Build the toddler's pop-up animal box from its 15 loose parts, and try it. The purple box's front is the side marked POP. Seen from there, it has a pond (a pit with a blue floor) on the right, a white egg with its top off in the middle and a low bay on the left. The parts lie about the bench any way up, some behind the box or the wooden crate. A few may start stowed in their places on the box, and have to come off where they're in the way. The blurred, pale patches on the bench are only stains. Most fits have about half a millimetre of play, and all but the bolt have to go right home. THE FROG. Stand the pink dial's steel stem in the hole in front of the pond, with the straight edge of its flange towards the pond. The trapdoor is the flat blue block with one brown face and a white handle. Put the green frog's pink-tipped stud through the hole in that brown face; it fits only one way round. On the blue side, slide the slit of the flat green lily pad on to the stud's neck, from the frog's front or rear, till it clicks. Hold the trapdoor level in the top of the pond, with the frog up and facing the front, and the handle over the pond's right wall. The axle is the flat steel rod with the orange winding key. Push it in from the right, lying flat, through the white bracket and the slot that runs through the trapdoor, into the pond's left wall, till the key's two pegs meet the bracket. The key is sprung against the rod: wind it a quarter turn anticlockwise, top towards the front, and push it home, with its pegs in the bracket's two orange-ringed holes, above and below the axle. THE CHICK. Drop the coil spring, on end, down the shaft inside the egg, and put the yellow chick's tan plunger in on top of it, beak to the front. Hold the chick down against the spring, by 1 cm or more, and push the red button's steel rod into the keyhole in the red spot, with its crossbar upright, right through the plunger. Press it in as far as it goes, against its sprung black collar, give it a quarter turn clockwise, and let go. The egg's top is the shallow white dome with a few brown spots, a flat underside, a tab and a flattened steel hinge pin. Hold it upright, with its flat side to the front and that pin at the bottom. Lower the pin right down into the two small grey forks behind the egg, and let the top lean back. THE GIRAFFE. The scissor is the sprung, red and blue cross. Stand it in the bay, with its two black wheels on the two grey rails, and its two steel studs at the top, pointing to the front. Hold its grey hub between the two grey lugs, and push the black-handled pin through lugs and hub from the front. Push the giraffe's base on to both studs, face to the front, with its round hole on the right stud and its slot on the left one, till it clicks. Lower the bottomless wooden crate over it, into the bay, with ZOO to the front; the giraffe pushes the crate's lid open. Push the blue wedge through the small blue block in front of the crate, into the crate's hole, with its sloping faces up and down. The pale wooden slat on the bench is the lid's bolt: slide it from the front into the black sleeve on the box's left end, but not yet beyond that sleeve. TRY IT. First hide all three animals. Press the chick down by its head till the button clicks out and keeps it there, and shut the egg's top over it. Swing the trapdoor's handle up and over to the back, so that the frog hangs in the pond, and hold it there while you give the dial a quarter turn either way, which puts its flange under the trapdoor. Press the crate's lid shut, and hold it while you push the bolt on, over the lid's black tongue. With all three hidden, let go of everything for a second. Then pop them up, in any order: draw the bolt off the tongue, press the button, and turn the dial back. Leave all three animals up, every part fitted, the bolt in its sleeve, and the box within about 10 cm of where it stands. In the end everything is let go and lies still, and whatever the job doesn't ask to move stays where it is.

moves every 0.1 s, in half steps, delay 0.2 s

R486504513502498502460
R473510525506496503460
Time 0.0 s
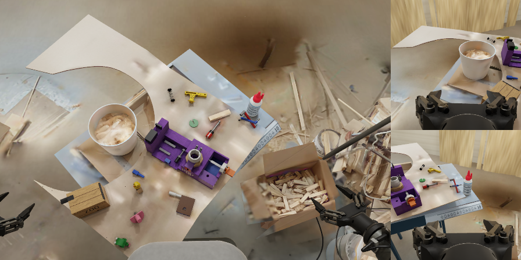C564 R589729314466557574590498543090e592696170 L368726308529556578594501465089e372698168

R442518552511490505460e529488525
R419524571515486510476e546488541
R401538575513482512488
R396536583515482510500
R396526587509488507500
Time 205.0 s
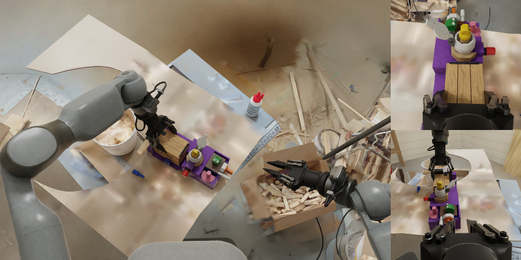C564 R549733335430554547555500583025e619679210 L473760363542588476450500413071e399661312

L498508500
L496508500
L496508500
L498508500
L498508500
L498508500
L498506500
L498504500
L498504498500500500520
L498504498500500500520
L500504498500500500517
L500502498500500500505
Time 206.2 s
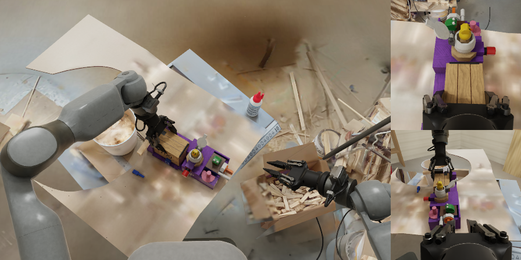C564 R549733335430554547555500583025e619679210 L473761363542588476450500413078e399661312

hold
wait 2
L496494502
L492486503
L487468509
L484452514
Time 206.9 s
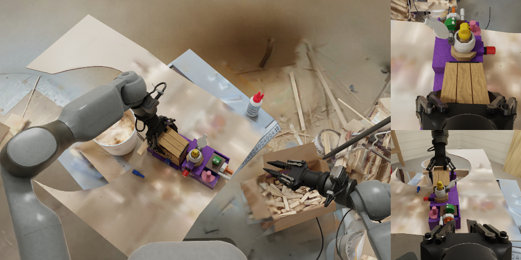C564 R549733335430554547555500583025e619679210 L473761363542588476450500413089e399661312

L479438522
L475432523
L467428520
L460428518504500500500
L435446503510498503460
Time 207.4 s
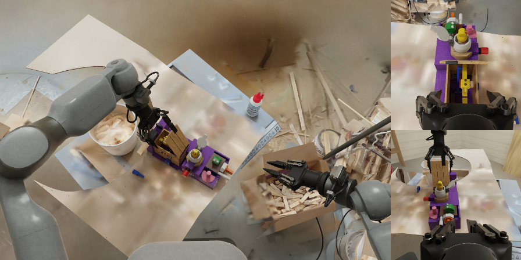C564 R549733335430554547555500583025e619679210 L467749365541588475450499414089e396656309

L417462487513498506460
L399484468515496508460e423446433
L398494460517498508475e420452422
L411516450509500505487
L437534449504498500500
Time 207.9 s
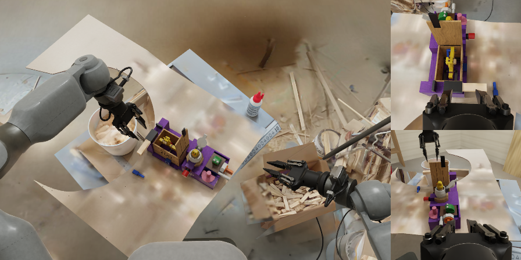C564 R549733335430554547555500583025e619679210 L449740365538591485452505412047e384647300

L472566446494498497500
L498586445487500494500
L510600445483500492500
L510598451485498492500
L510570465489500495500
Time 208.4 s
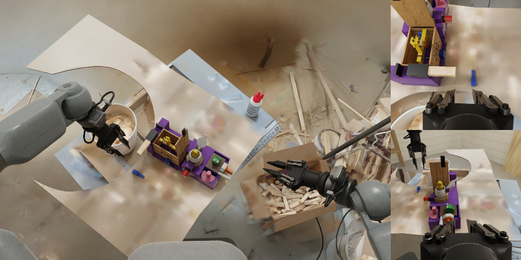C564 R549733335430554547555500583025e619679210 L435755351538591485454505412035e371649291

L507544475493500495500
L505518494
L502504500
L504496504
L504496504
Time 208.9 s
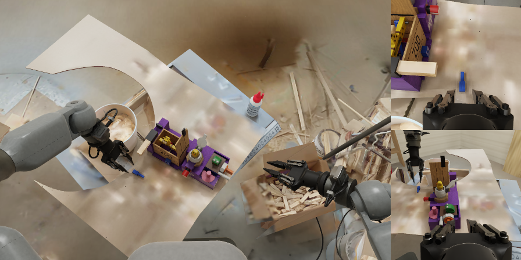C564 R549733335430554547555500583025e619679210 L436769344542588478454499411035e371657294

L504496504
L502496502
L502496502
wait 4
L504512498500500500492
L510524497498500500492
L513536489498502500495
L515542490
L511532489
